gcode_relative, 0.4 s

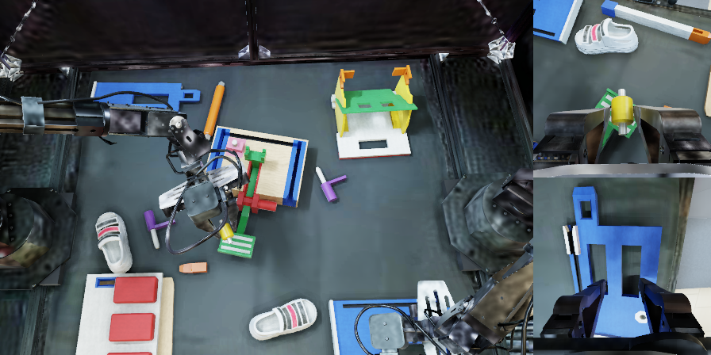R -215 -267 80, -8 7 -99, -100 1 8, 40. L -21 60 112, -58 -28 -76, -35 93 -8, 21. Camera -231 -17 837, 39 0 -92, -3 -100 -1

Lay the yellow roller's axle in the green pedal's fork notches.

T1 G91 G1 X0.0 Y0.0 Z0.0 A0.0 B0.0 C0.0 S40.2
T2 G91 G1 X80.8 Y-23.7 Z13.9 A-0.5 B2.8 C29.2 S0.0
